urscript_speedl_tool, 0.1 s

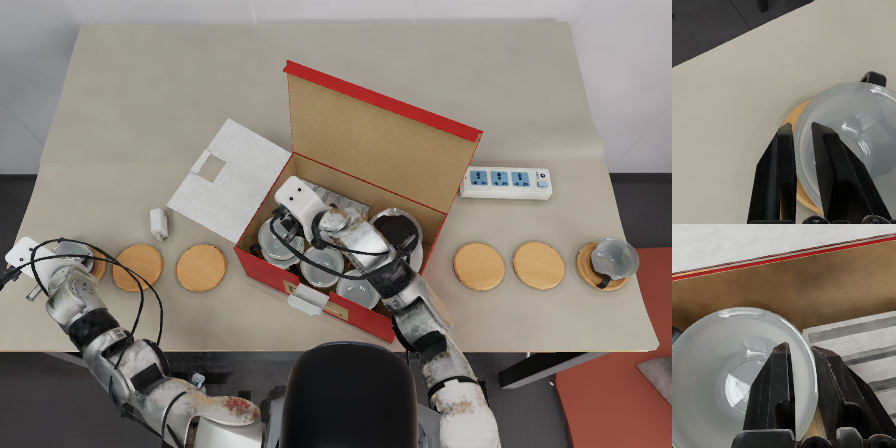R -90 766 371, -61 67 43, 59 1 81, 11. L -511 821 306, -63 67 39, 53 0 85, 11. Camera 876, -1 90 43, 100 1 0

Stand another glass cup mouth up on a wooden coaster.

speedl(in_tool([0.011, 0.002, -0.007, 0.02, 0.03, -0.02]), a=5) # right
rq_move(255) # right
speedl(in_tool([0.009, 0.006, -0.008, -0.01, -0.03, -0.01]), a=5) # left
rq_move(185) # left
